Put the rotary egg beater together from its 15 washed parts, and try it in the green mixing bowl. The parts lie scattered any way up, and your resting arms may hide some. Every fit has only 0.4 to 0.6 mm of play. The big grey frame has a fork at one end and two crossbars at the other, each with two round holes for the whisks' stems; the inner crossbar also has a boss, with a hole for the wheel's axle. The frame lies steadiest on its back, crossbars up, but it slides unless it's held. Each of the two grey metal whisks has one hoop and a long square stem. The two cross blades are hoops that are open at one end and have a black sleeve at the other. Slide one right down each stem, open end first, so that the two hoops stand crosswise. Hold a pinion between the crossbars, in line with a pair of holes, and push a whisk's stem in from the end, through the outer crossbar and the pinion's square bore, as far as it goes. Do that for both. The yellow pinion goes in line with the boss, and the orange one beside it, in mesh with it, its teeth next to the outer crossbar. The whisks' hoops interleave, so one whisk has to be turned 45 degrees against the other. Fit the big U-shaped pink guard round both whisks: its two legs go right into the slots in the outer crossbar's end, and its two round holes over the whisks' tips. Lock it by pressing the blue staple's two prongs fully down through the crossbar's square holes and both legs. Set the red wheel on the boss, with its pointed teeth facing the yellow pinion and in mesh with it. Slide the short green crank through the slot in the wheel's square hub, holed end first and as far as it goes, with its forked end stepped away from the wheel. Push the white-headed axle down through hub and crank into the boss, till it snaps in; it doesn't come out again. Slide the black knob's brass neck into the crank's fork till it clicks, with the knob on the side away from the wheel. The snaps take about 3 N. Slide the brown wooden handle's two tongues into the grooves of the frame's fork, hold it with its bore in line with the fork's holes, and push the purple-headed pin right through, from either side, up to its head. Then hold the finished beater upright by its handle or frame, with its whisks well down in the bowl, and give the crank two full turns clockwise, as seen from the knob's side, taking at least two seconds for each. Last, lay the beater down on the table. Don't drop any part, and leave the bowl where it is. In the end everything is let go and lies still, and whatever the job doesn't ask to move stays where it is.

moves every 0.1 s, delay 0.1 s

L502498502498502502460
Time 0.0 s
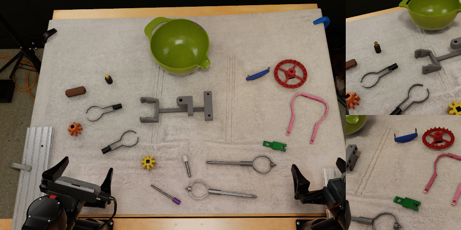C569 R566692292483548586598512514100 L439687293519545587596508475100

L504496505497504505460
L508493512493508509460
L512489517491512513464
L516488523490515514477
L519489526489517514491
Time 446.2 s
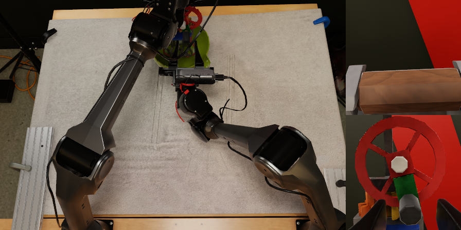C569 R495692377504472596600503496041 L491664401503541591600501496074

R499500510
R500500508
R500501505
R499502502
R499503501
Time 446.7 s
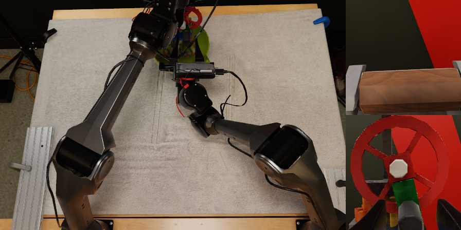C569 R496691380504473596600502496041 L491664401503541591600501496074

R499502500
R499502500
hold
hold
hold
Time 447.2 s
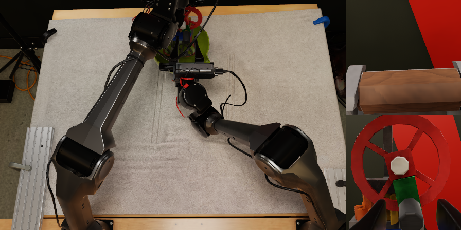C569 R496692380504474596600501496041 L491664401503541591600501496074

hold
R500500500499500501460
R500500500499500501460
R500499499500500500474
R500499499500501500483
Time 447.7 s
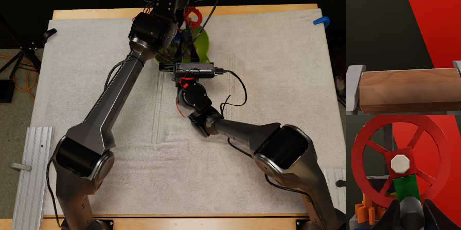C569 R495693380504474597600502496018 L491664401503541591600501496074

R500499499500501500483
R501499500500501500483
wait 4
R492499500
R483500499
R477497499
R473494499
R475489499
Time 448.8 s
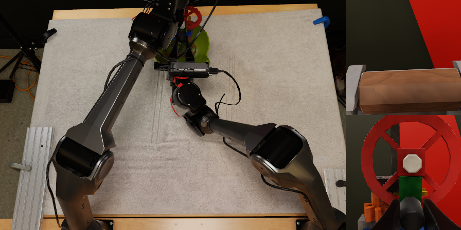C569 R491692381505474596600502495018 L491664402503541591600501497074

R478485499
R483480499
R487478499
R493476499
R497472499
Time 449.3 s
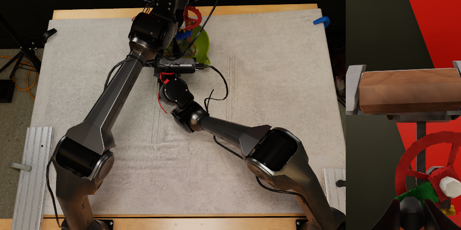C569 R484686381504475597600501496018 L491664402503541591600501497074

R504470499
R509470500
R514473499
R519477500
R523485500
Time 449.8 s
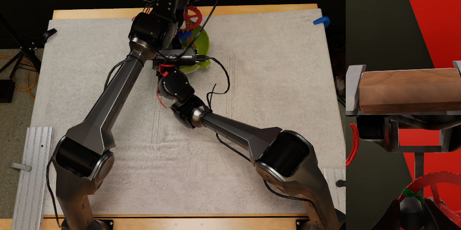C569 R485676381505474597600501495018 L491664402503541591600501497074

R526490501
R527496501
R528501501
R528507501
R528512502
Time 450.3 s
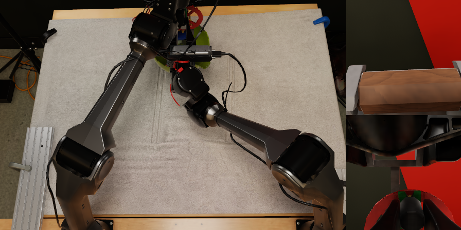C569 R494672380504474597600500496018 L491664401503541591600501496074

R524518502
R521522502
R516526502
R512529501
R504531501
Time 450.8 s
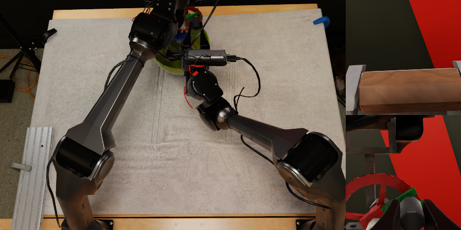C569 R502678380505474596600501495018 L491664401503541591600501496074

R499534501
R492533500
R488532500
R483527500
R479520500
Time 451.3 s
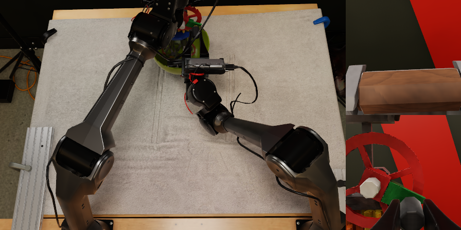C569 R501688380505474596600501496018 L490664402502541591600502497074

R478512499
R480507499
R482505499
R488503499
R489501499
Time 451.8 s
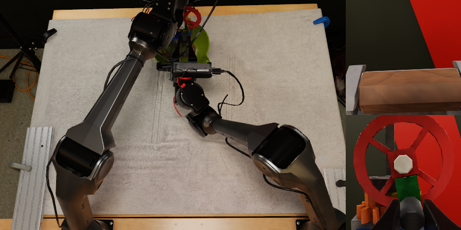C569 R494692381505474596600502496018 L490664402502541591600502497074

R490499499
R489499500
R489498499
R489497499
R490498499
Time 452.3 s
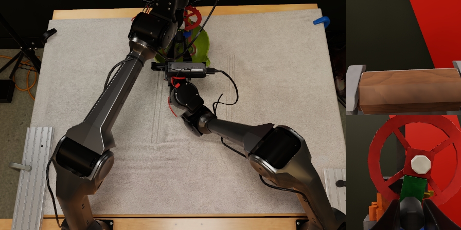C569 R490692381505474596600501496018 L491664402503541591600502497074

R493499499
R496500499
R497501499
R498501500
R498501500
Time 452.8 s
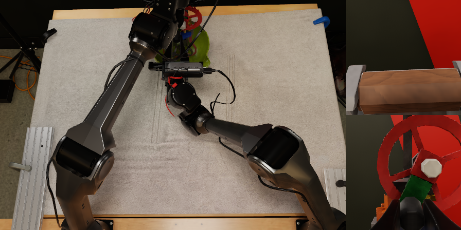C569 R489691381505474596600501496018 L491664401503541591600501496074

R498501499
hold
hold
hold
hold
R492495500
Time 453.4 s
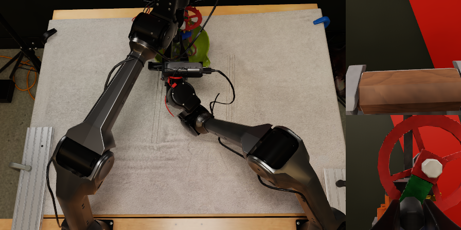C569 R488691381505474596600502496018 L491664401503541591600501496074

R486489500
R485483500
R487479500
R492476500
R496473499
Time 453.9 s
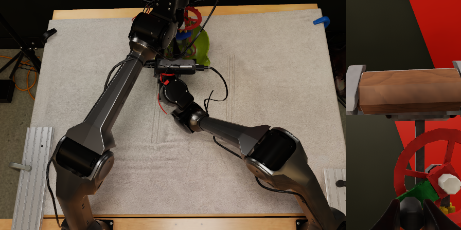C569 R484687381505474597600501495018 L491664401503541591600502496074

R503469500
R509467500
R515468500
R519471500
R524479501
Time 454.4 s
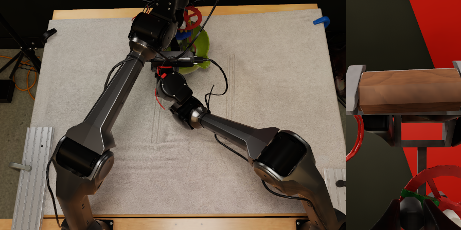C569 R484678380505475597600501495018 L491664402503541591600501497074

R527485502
R530491502
R532496502
R532503503 L498500501
R533508503 L498500501
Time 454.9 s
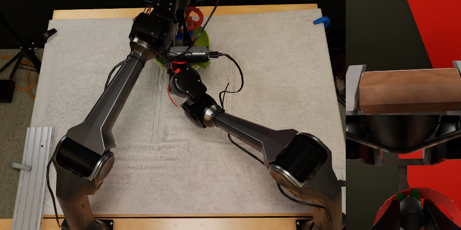C569 R492673380504474597600500496018 L492664401504541591600501496074

R530515503 L498500501
R527521503 L498500501
R521526502
R517529502
R509531501
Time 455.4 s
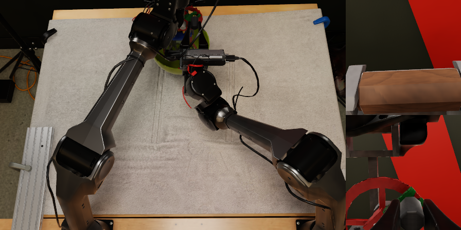C569 R501677380505474596600502495018 L491664401503541591600501496074

R503532501
R496532501
R492531501
R488526501 L502499499
R483519500 L502499499
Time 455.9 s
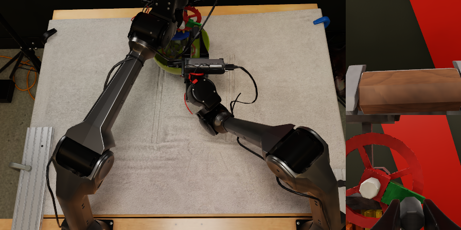C569 R501688380505475597600501496018 L490664402503541591600502496074

R481511500 L502499499
R479507500
R478501500
R477497500
R478492500
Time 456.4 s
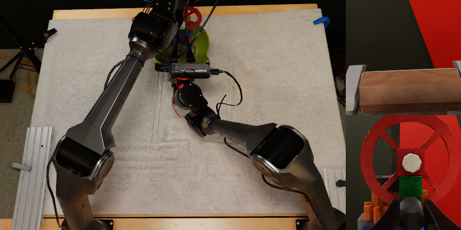C569 R492693380504474596600502496018 L491664402503541591600502496074

R479488501
R483484501
R487481501
R492478500
R496475499
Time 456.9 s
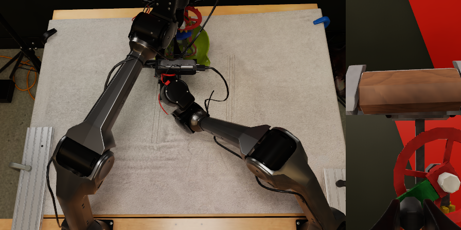C569 R484688381505474596600502495018 L491664402503541591600501496074

R498479499
R500484499
R501489500
R502492500
R502492500
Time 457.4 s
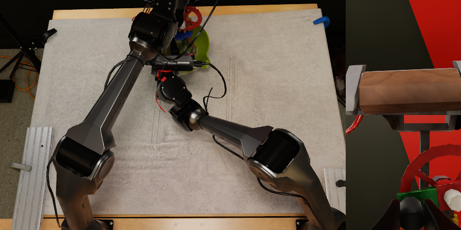C569 R483684381505475597600501495018 L491664402503541591600501496074

R502492500
R502493500
R502495500
R501497500
R501498500
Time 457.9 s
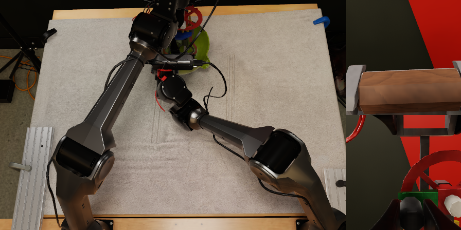C569 R483682381505475597600501495018 L491664401503541591600501496074

hold
hold
hold
hold
hold
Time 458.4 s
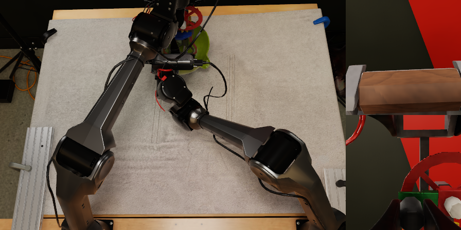C569 R483682381505474597600501495018 L491664401503541591600501496074

R500500500500500500516
R498500499500500500516
R498500499500500500513
R499501499
R499504493
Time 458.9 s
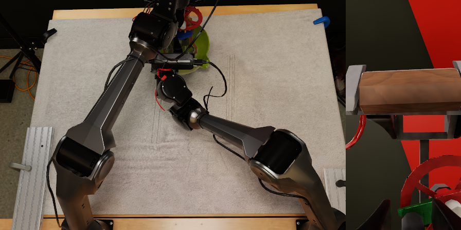C569 R483681381505474596600502495033 L491664401503541591600501496074

R498507487
R500512475
R502517466
R516518467 L499492499502500500490
R529516473 L499484497
